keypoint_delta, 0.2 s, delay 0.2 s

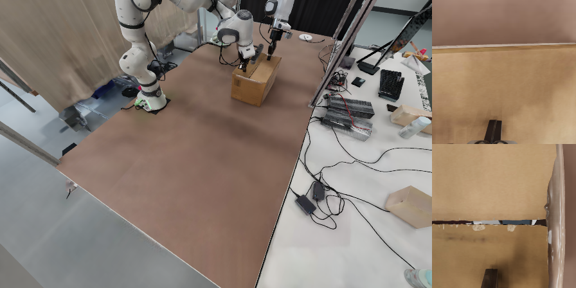R 180 636 1041, 15 95 26, -48 30 -82, 0. L 366 640 1190, -17 94 -31, -46 -35 -82, 0. Camera 849, -1 82 58, 100 1 0

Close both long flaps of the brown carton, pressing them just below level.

R507514499504498507500502499 L501508503507505509506503510
